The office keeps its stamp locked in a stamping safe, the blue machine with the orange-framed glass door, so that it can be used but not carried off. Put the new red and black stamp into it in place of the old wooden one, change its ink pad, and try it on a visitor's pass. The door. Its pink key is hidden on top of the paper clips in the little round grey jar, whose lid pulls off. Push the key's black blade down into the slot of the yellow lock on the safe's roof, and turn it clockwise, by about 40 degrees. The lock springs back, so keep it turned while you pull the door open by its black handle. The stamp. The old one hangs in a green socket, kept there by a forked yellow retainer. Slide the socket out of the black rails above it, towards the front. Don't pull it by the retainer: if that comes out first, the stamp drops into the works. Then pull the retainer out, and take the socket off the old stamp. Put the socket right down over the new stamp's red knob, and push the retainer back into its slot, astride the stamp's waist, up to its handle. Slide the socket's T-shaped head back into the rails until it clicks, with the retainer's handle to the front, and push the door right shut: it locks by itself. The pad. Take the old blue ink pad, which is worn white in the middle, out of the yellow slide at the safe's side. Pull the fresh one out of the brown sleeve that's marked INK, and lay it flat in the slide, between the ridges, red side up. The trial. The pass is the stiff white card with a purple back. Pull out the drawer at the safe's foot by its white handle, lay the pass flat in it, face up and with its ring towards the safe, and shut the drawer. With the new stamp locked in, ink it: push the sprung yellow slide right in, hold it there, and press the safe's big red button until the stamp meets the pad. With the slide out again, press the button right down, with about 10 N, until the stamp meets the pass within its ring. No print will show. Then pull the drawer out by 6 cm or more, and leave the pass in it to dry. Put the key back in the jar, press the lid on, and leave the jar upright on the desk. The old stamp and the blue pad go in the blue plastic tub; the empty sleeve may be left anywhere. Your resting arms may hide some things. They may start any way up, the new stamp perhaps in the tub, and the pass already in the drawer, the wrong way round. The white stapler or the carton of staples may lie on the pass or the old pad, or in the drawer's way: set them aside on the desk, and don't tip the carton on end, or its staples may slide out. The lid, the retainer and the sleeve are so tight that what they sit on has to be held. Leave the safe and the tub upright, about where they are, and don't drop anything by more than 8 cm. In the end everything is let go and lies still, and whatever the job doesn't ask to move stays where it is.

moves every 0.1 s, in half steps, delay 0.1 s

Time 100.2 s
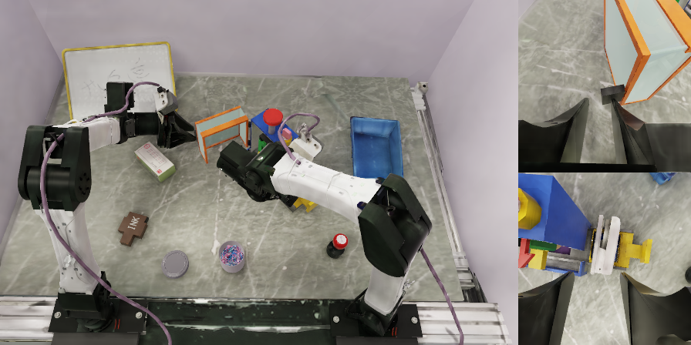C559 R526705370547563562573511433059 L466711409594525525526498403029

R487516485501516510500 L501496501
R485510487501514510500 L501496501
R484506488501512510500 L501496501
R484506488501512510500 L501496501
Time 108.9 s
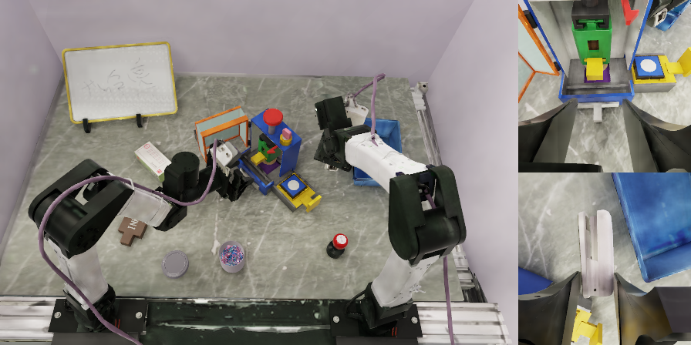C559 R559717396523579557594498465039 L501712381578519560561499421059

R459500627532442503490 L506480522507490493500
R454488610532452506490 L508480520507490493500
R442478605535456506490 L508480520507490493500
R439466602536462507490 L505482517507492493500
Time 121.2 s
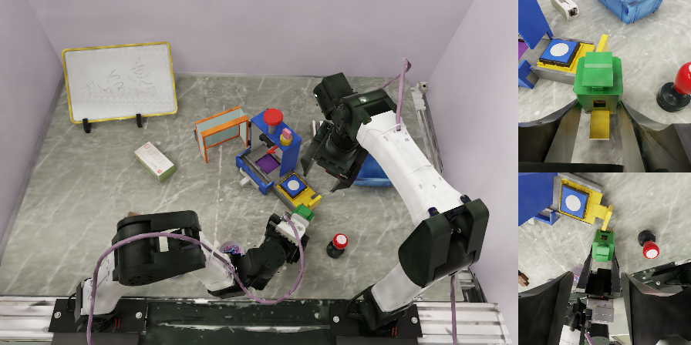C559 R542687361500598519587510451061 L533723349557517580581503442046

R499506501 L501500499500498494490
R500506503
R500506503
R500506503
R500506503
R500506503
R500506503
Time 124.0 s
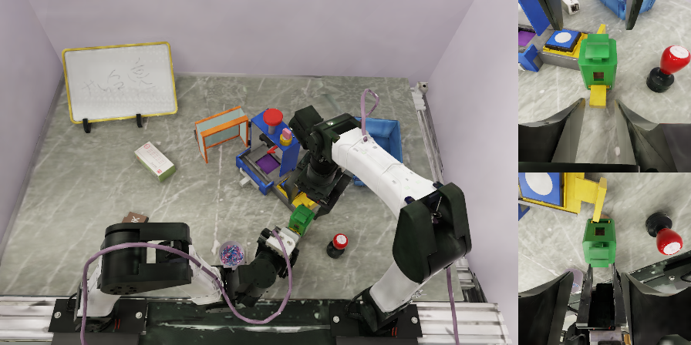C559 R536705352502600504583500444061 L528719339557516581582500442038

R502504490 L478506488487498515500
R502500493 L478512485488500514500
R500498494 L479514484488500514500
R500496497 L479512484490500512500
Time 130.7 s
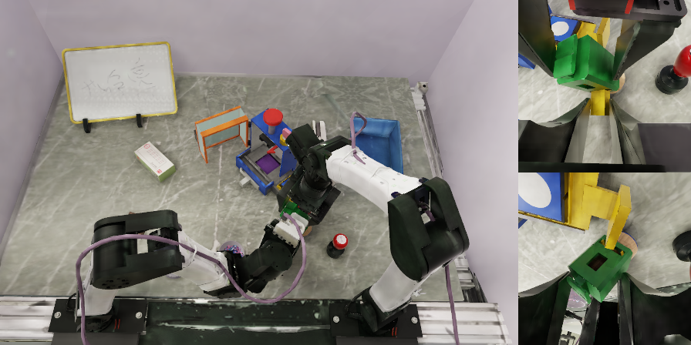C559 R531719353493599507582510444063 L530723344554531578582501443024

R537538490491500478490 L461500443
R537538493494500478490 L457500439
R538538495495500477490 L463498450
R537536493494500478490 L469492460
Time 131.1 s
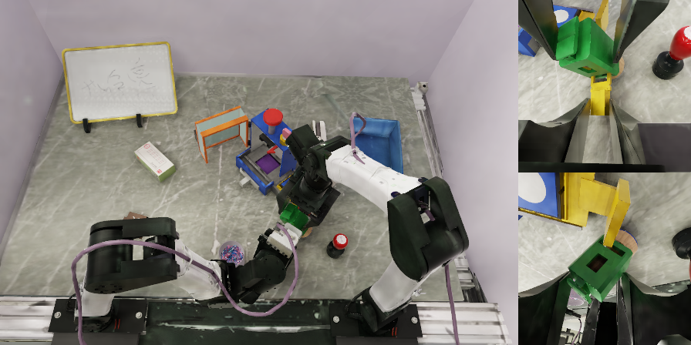C559 R531719352492600505583509444062 L526724338554531578582501443024

R537536493494502478490 L472490463
R540536493493502477490 L472490463
R538536495494502478490 L473488465
R538536495494502478490 L476488468
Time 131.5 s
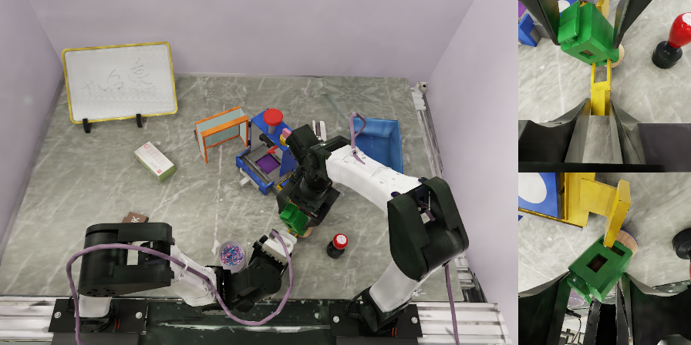C559 R531719352492600506582509444062 L524725334554531578582501443024

R538536495494502478490 L476486471
R538536495494502478490 L476486471
R539536492493502477490 L471488480
R540536490491502478490 L466494493500494506490
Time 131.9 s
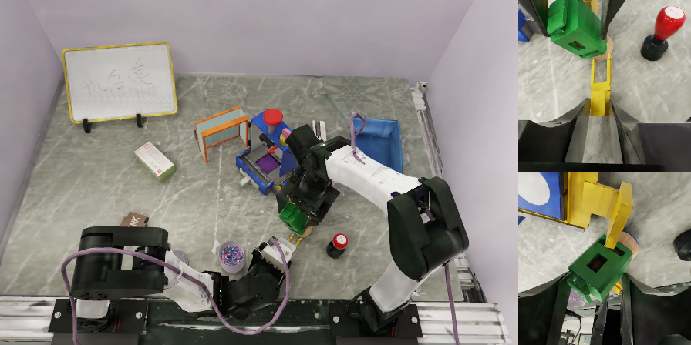C559 R530719352492599507582510444062 L524724329557531576580498440024

R540536490491502478490 L466498498501492507490
R540536490491500478490 L467496503502492509490
R539536489491500478490 L467498503504492510490
R539536489491500478490 L467498503504494510490
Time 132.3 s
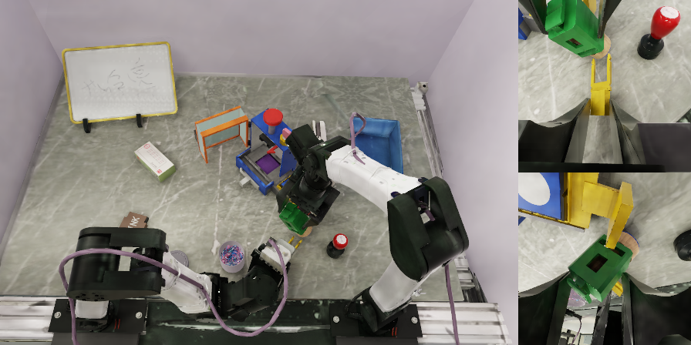C559 R530720353492599507582510444062 L524724328558532575580497440024

R539536489491500478490 L467496503504494510490
R539536489491500478490 L469498504504494507490
R539536489491500478490 L476500506504494507490
R539536489491500478490 L483506505503494506490
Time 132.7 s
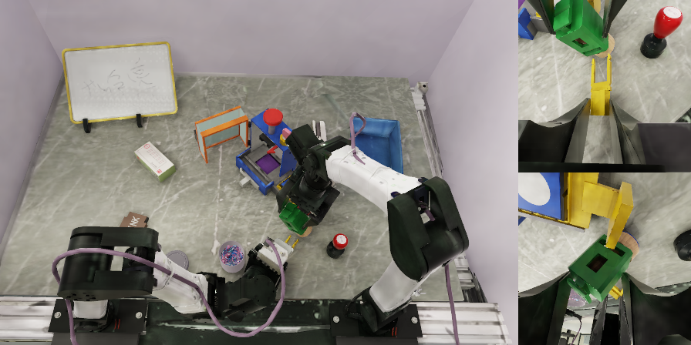C559 R530720353492599507582510444062 L521722328556532576581499441024

R540536490491500478490 L491508502501496504490
R539536489491500478490 L496504501
R540536490491500478490
R539536489491500478490
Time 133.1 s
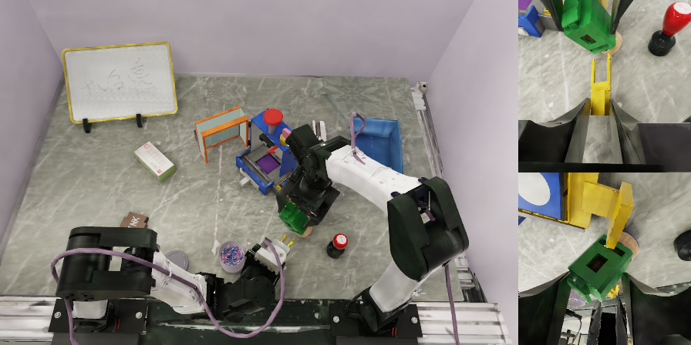C559 R530720353492599507582510444062 L520723329554532578582501443024

R539536489491500478490
R539532489495502488490
R539528489496502498490
R535524487501502510490
R533520492503500519490
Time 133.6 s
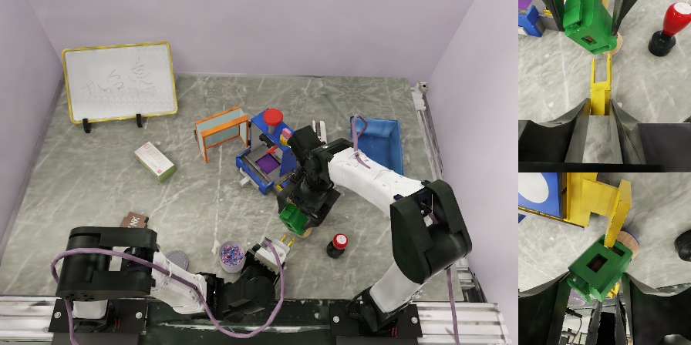C559 R531719352487599509581515443062 L520723329554532578582501443024

R527516491507498523490
R522514494510496526490
R514512495510494526490
R509510498512492525490
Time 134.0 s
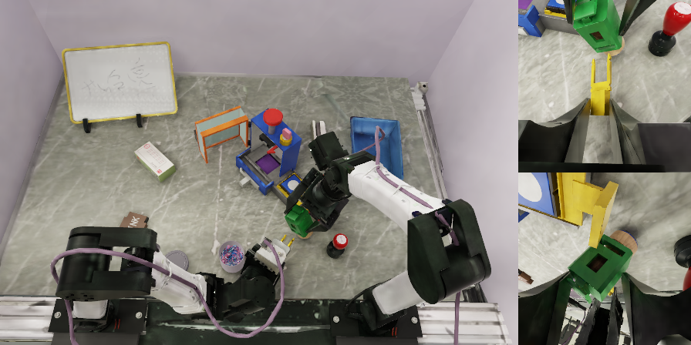C559 R534719351473595515576530443062 L520723329554532578582501443024

R506510500506492516514
R504510502505492509509
R503510503503494503508
R502506509
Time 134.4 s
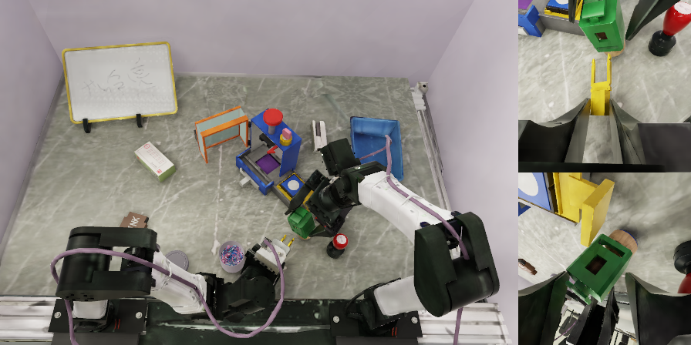C559 R534720349468593516576536445072 L520723329554532578582501443024

R501502513
R501500513
R501502513
R505502509497502494500
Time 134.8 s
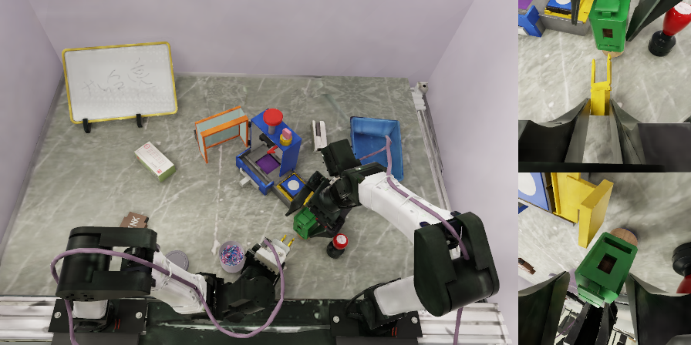C559 R535720350467593517576537446071 L520723329554532578582501443024

R507502502491504487500
R510500499485506478500
R513494499486508472500
R516490496484510468500
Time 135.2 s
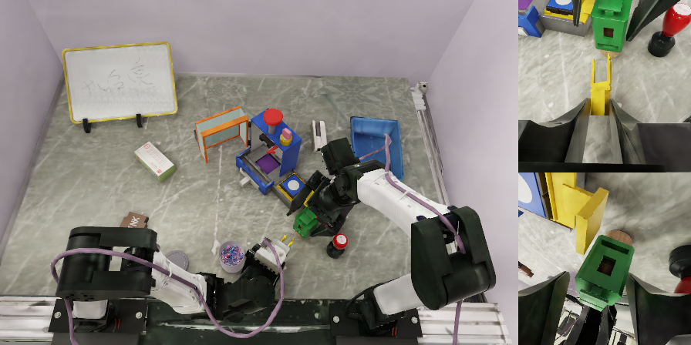C559 R536721351472595514577531445071 L520723329554532578582500443024

R517492489482510465500
R522494485481510461500
R525494486481510458500
R528494483483510458500
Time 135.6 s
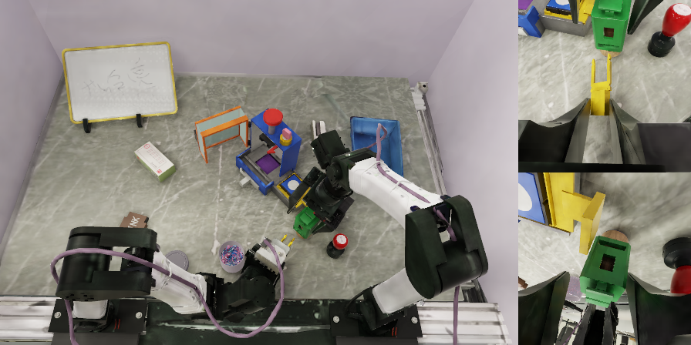C559 R537720351484598509580518442071 L520723329554532578582500443024

R528494483483510458500
R525494483486508467500
R520494487490508474500
R518494487494506481500
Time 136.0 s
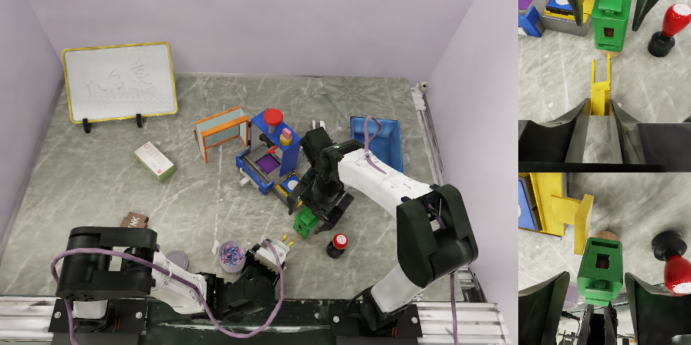C559 R538720350496600504580506440071 L520723329554532578582500443024

R515492489495506486500
R509492492498504489500
R507492493496504490500
R507492493498502491500
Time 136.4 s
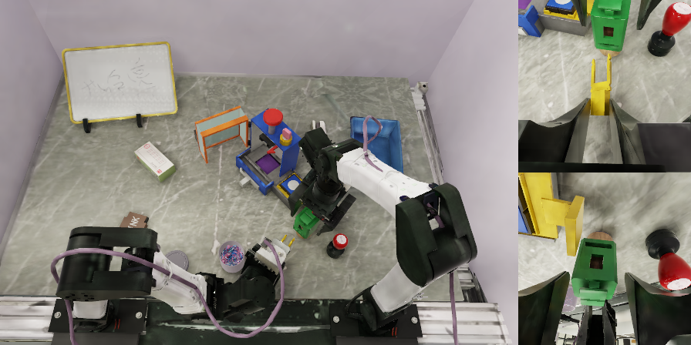C559 R539720350499600504579503439071 L520723329554532578582500442024

R506494495497502494500
R504500496
R503502497
hold
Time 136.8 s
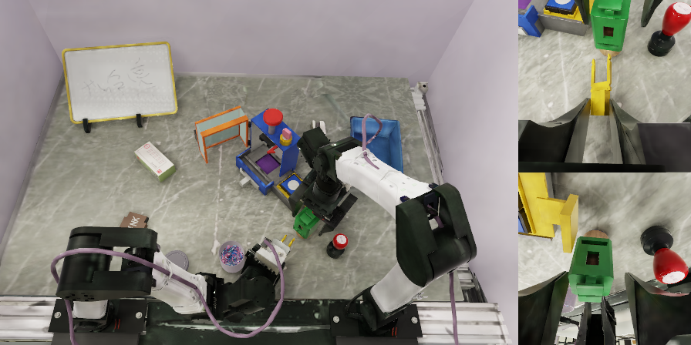C559 R540719349503600502579499438071 L520723329554532578582500442024

hold
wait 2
R496504504501510501500
R494508508501518501500
R492514510501520501500
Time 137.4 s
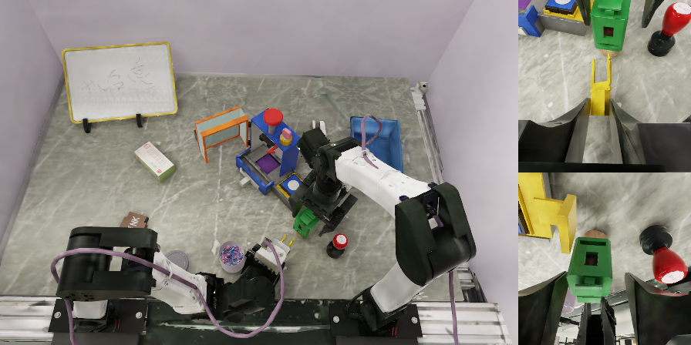C559 R540719349503600502578499437071 L520723329554532578582500442024

R494520508501518501500
R494522508501514501500
R497524506501508501500
R499528501
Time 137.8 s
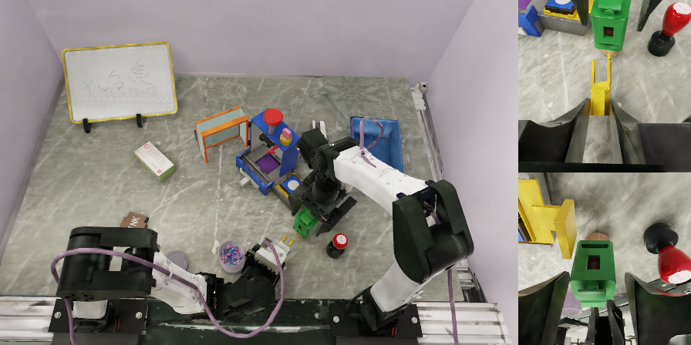C559 R539721350503600501572499431071 L520723329554532578582500442024

R500528497
R502526496500502500462
R503520494500502500462
R502518493500502500473
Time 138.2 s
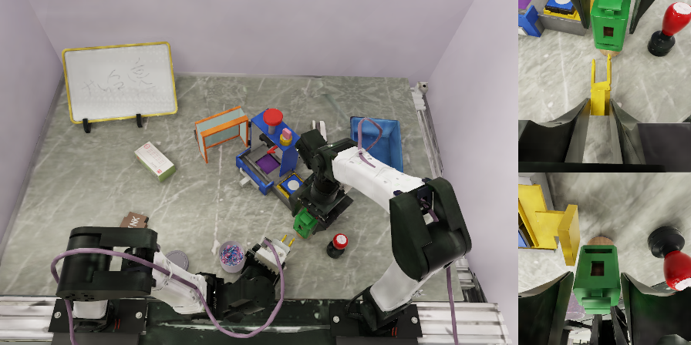C559 R539722351503600502572499431046 L520723329554532578582500442024

R502516493500502500487
R503516492500502500487
R503516492500502500487
R502516493
R502516493
R503516492
R502516493
R503516492
R503516492
R503516492
R503516492
R503508494 L497488494
R503500494 L492476488
R503492494 L494460484503506506490
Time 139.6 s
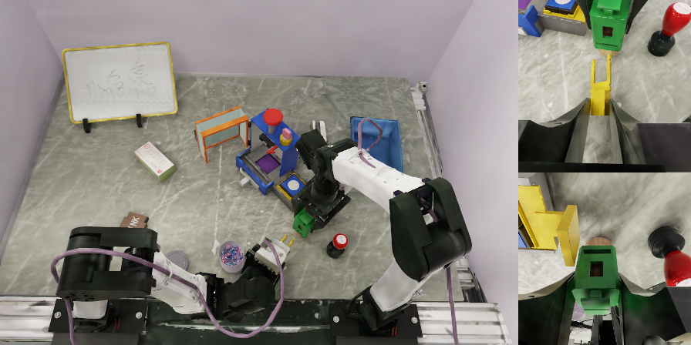C559 R539722351503600502572499430046 L520723329554532578582501442024

R502484496 L495442480505512509490
R501476499 L506436483509524516490
R500468500 L516442488513534523490
R499460501 L522460494517542530490
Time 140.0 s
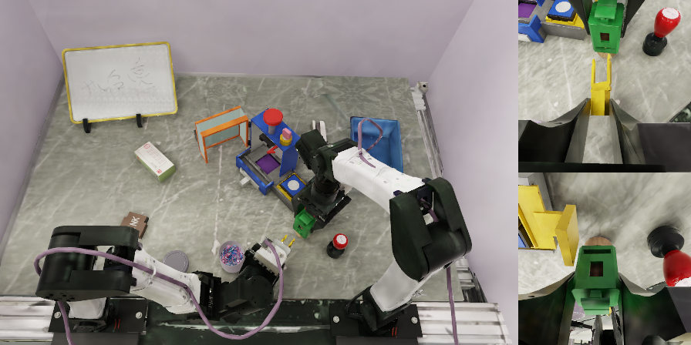C559 R539721350503600501571499430046 L520717326558534574577506437024

R500456503 L525468501521546532490
R500456500 L529466506523548531490
R501454499 L531462507524548527490
R501452499 L532462506527550521490
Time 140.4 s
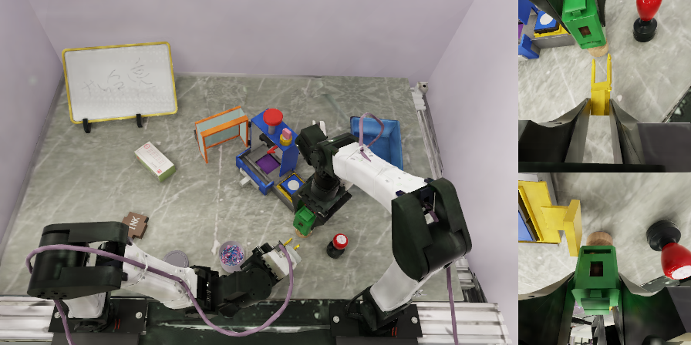C559 R539718351504600501571498430046 L521719327566540564560524424024

R501450499 L532462506530550518490
R503450497 L531466507532552514490
R502450496 L529470506534552510490
R502448496 L525486504534550507490
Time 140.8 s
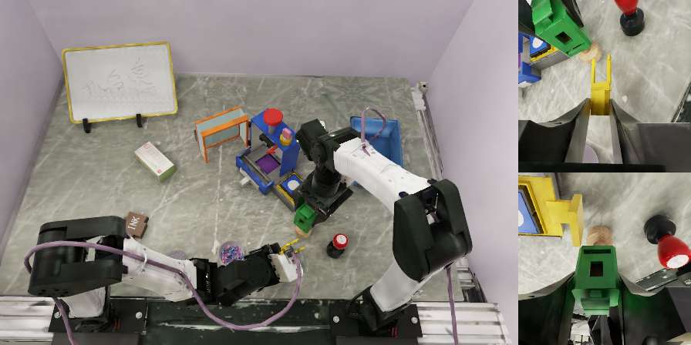C559 R539714351504600500571498430046 L523718328574541553539539416024

R503448497 L523502501534550507490
R502442496 L521510500531544504490
R502436496 L520518498528538504490
R516424485504508502490 L520502498520528498490
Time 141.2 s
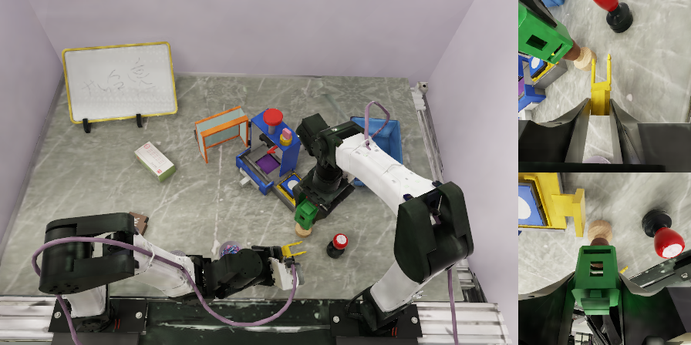C559 R538709352504600501571498430046 L523723329580542544519551416024

R530416473503518500490 L521484497515518492490
R550430457500532500490 L518472499509512489490
R563446450500544500490 L517472501508508490490
R573468449497554500490 L511478501505506493490
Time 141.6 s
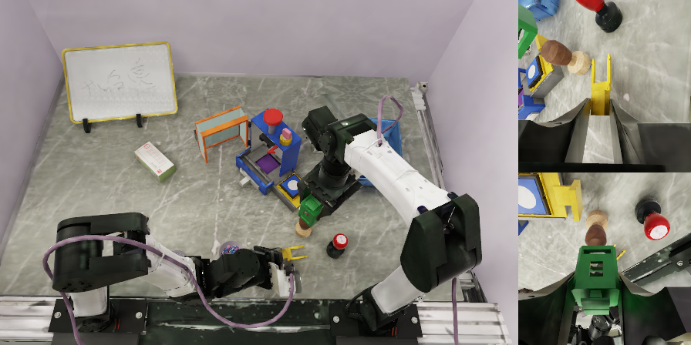C559 R542699349503600503564501423046 L524724329583540540514555418024

R572488445494558500490 L510480502505504493490
R568502444490558498490 L508482503503502494490
R560508447492556500490 L507484502503502494490
R544506460494542500490 L504488502
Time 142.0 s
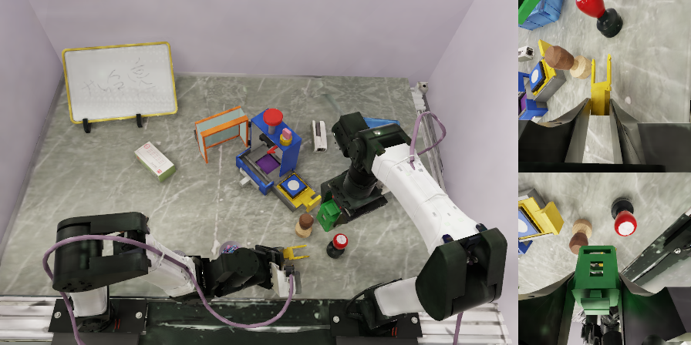C559 R552698343503600501541499409046 L525723329584538539513556418024

R533514465494534500490 L503490500
R523518471496526501490 L503494500
R523524471494524500490 L500494500
R521522478499522501490 L500496500
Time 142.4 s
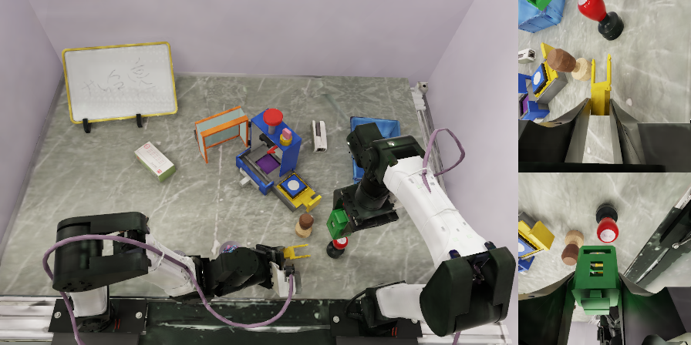C559 R556701338504600497528496404046 L526722329584537539513556418024

R513514488501516501490 L500496500
R509514495504512502490 L500496500
R504516499504506502490
R504520499503506503490
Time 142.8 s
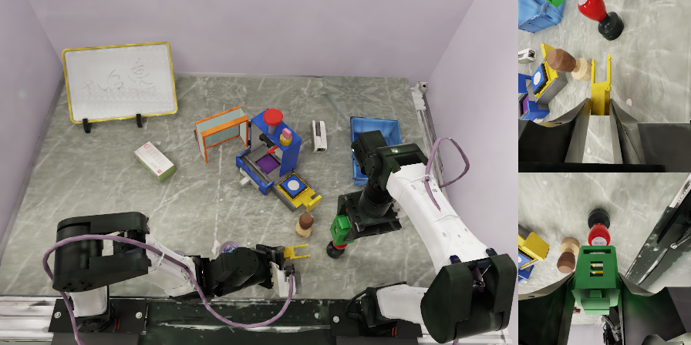C559 R557703337504600497523496403046 L526722329584537539513556418024

R504520499
R504514499
R503508500
R503504500
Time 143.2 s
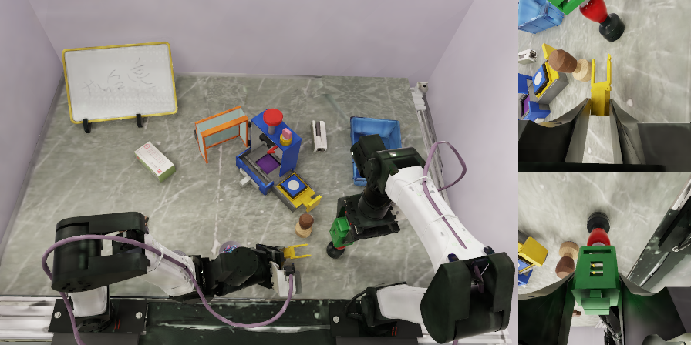C559 R558706337504600497522496403046 L526721329585536539513556418024

hold
R503502497
R503502494
R502500496
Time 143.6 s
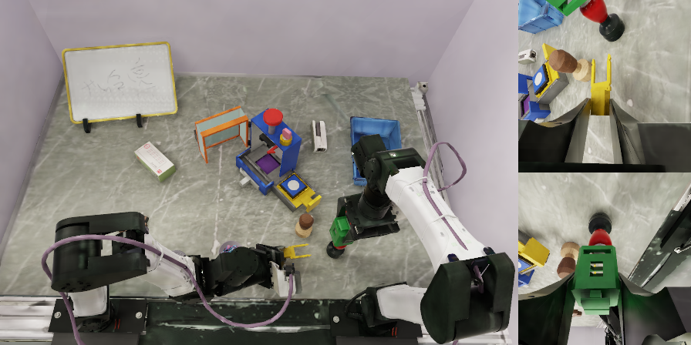C559 R558706337504600497521496402046 L526721329585536539513556418024

hold
hold
hold
hold
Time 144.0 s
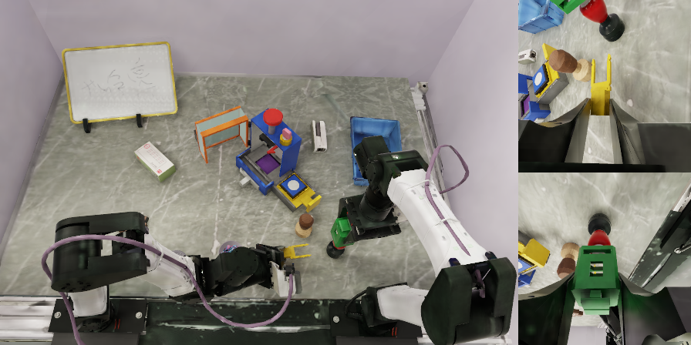C559 R558706337504600498521497402046 L526721329585536539513556418024

hold
hold
hold
hold
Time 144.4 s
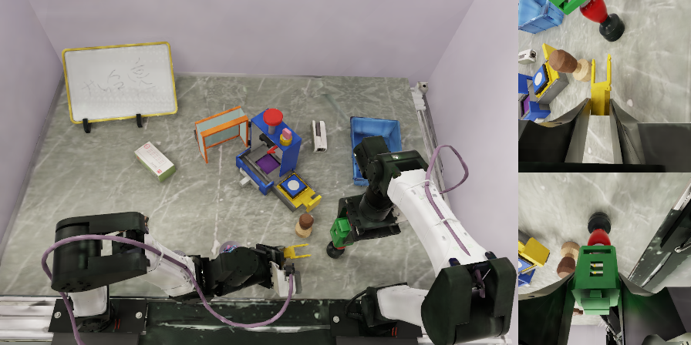C559 R558706337503600498520497402046 L526721329585536539513556418024

R503508500
R507514499
R507522499500498500490
R506522500
R501522504 L504504502
R498522504504494502490 L511508503
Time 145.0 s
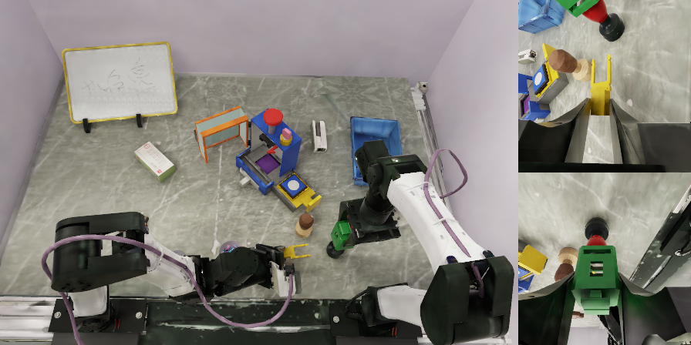C559 R559710336503600496518496402046 L526721329585536539513556418024

R498522504504494502490 L517510506
R498522504501494501490 L522512507
R500520506 L528514510
R500520506 L534514510
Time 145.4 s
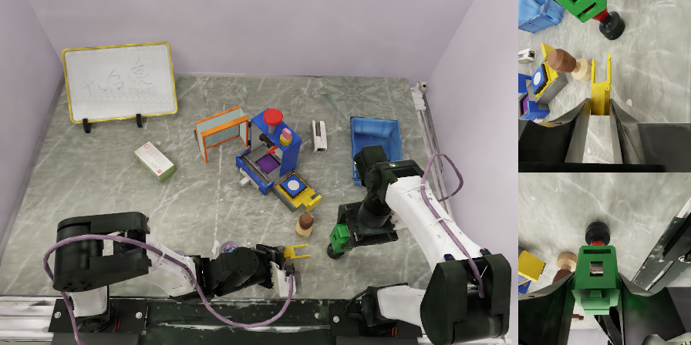C559 R559713336503600497519497402046 L526722329584537539513556418024

R500524503 L536508510499498499490
R500526503 L536506510
R500526503 L536504510
R500526503 L535508509
